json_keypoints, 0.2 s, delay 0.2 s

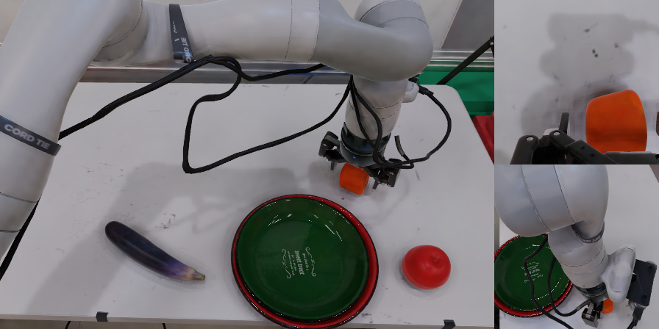R 643 -152 27, 25 -1 -97, -6 -100 0, 85. Camera 141 -191 627, 55 31 -77, 48 -88 -1
{"arm": {"points": [612.9, -150.6, 142.9, 646.1, -99.7, 26.8, 639.9, -204.5, 26.6]}}

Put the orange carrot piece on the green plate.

{"arm": {"points": [615.0, -151.1, 133.4, 646.7, -126.7, 17.3, 643.7, -178.7, 17.2]}}
